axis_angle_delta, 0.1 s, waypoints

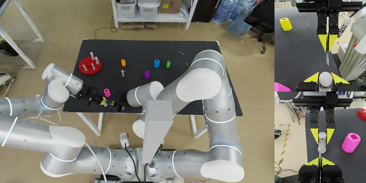R 335 181 73, 13 69 -71, 98 -18 0, 3. L 354 251 63, -13 -69 -71, -98 18 -1, 19. Camera -85 8 969, 50 3 -87, 4 -100 -1

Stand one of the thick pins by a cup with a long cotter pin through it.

right position: 0.3 0.2 0.1; rotation: 0.42 0.18 0.89 0.7; gripper: 0.0
left position: -0.4 -0.1 -0.8; rotation: -0.13 0.58 0.81 0.7; gripper: 0.0
